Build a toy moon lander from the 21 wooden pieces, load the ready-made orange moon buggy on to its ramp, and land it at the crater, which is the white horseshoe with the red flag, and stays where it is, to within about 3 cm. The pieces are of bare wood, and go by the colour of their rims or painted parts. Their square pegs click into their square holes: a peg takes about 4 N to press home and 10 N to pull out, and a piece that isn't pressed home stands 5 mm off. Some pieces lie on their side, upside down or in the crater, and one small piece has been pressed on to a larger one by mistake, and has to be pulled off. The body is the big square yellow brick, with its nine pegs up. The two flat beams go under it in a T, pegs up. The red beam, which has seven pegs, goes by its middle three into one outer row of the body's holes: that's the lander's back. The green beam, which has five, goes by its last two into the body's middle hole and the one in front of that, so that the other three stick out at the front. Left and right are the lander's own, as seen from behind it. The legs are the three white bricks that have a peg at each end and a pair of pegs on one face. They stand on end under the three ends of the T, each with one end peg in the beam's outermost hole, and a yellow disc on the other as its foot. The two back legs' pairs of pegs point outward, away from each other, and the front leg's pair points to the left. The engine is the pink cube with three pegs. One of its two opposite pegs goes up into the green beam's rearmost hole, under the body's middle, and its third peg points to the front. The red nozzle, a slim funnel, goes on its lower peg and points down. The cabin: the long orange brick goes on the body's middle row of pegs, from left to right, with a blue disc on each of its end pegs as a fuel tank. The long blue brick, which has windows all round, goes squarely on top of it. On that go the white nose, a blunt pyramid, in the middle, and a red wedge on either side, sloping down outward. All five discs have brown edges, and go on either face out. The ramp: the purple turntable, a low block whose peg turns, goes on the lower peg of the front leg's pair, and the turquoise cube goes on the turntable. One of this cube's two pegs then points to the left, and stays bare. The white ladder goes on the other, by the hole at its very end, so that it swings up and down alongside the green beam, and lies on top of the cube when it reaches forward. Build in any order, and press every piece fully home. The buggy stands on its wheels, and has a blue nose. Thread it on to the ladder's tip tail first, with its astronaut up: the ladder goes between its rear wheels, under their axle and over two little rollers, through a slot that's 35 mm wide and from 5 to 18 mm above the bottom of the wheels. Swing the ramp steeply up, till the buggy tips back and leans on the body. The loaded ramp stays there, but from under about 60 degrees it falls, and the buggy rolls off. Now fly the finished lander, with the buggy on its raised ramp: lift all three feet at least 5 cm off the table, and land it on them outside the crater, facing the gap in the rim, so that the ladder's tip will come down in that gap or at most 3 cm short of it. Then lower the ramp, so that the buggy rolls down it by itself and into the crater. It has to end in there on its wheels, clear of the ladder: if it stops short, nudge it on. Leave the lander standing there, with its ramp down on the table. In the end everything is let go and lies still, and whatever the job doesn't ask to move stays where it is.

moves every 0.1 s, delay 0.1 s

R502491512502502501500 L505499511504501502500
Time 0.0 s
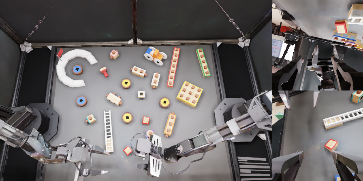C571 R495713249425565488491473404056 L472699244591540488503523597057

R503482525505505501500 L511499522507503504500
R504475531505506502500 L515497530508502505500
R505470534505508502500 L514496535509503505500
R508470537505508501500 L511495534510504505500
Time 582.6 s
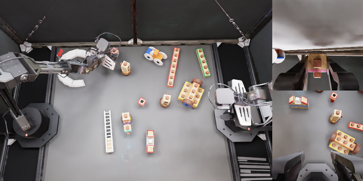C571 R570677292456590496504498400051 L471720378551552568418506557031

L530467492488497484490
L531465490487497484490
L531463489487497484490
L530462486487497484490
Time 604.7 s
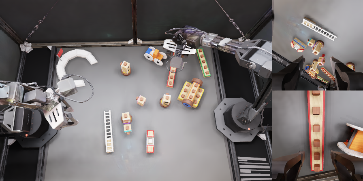C571 R547727373503600497597497477051 L444670284543590494450530581051

R500492501 L482506503513518502500
R501492503 L482506503512517502500
R501492501 L483506503512517502500
R501493501 L484507504511515503500
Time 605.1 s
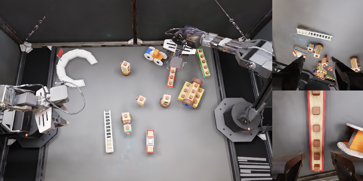C571 R547727373503600497597497477051 L437671284542591498469517594051

R501492502 L490507503508511503500
R501492502 L493505503507509502500
R500492501 L493505503506508502500
R501492501 L493505503506508502500
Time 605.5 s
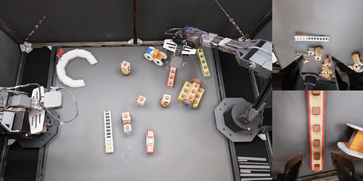C571 R547727373503600497597497477051 L432671285541591501482507598051

R501493500 L495505503505507502500
R500491502 L495505502505507502500
R502492502 L495505503505507503500
R500493501 L495505503506507502500
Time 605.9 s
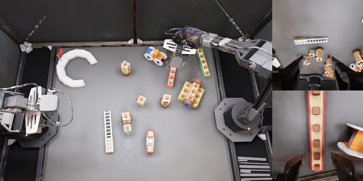C571 R547727373503600497597497477051 L429672285541591502491502600051

R501492501 L498504502504505502500
R500492500 L500503501502503502500
R501492501 L502503500
R501493501 L503502502
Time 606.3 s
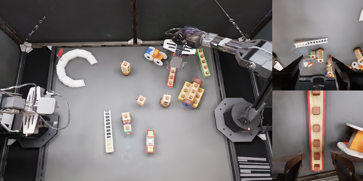C571 R547727373503600497597497477051 L428672285541591503497498600051

R501492502 L503502501
R501492501 L503503501
R500492501 L503503502
R501492502 L503502502
R500492501 L503503502
R500492501 L503502502
R501492502 L503503502
R500492502 L503503502
R501492501 L503503501
R500493501 L503503502
R500492502 L503503502
R500492501 L503502501
R501492501 L503503501
R500492501 L503502502
R501497501 L503503501
R502501500 L503503501
R502501499500501501500 L503503502
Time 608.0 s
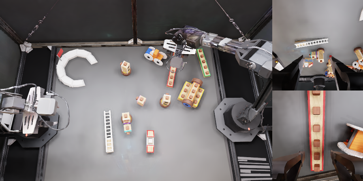C571 R547727373503600497597497477051 L428672285541591503498498600051

R502502498 L503503501
R502505498500500500500 L503503502
R501504498 L503503501
R501505498 L503503502
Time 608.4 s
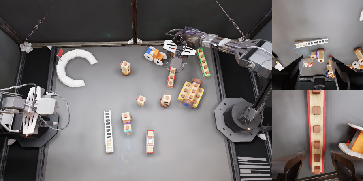C571 R547728373502600498597498477051 L428672285541591503498498600051

R501505498 L503503502
R502504499 L503503502
R502501499 L504503501
R501499498 L503503502
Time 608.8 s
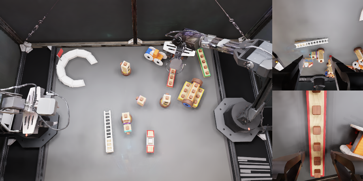C571 R547731373502600498597498477051 L428672285541591503498498600051

R501497499 L503503501
R500498499 L503502501
R501497499 L503503501
R500496499 L503502502
R501498498 L503502501
R501497499 L503503501
R501497499 L504502502
R501496499 L504502501
R499497500 L503502502
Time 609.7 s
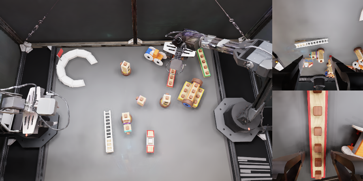C571 R547731372502600498597497477051 L428672285541591503498498600051

R500496501 L503502501
R499495501 L504502502
R500496500 L503502501
R499495500 L503502501
R500496500 L503503501
R500496501 L503502502
R500496501 L503502501
R499496500 L504502502
R500496500500500501460 L503503502
R500496502501500501460 L503503502
R500496500500500500462 L503502501
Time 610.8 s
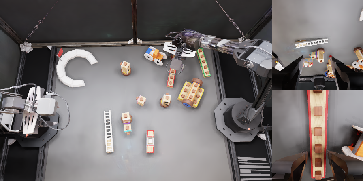C571 R547731372502600498597497477034 L428672285541591503498498600051

R500496500500500500470 L504503502
R500496500500500500470 L504502501
R500497500500500500470 L503502502
R500496500 L504503501
R499497500 L503502501
R499496501 L503503501
R499496501 L504502501
R499497501 L504502501
R499496501 L503503501
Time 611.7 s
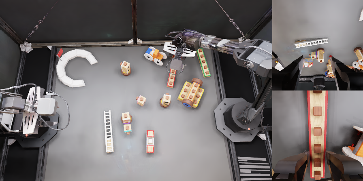C571 R548731372503600497597497477031 L428672285541591503498498600051

R498497501 L503502501
R499496502 L503502501
R498495502 L504503501
R499496502 L503503501
R499496501 L504503501
R499496502 L503502501
R499497501 L503502501
R498496501 L503502501
R498496501 L504503501
R499496501 L503502502
R500496501 L503502501
R499496501 L503503501
R499497501 L503502501
R498496501 L503502501
R499497501 L504502501
R498496501 L503503501
R497481503502500502490 L503503501
R496465504503500503490 L503503501
R490452501504500503490 L504502501
R485446497504500504490 L504502501
R478448487504499504490 L503502501
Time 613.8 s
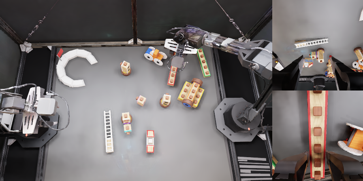C571 R547723372502600498597498477031 L428672285541591503498498600051

R472449480504498505490 L503503501
R468451472505498505490 L504503501
R466452468505499506490 L503502501
R467453464504498507490 L503503501
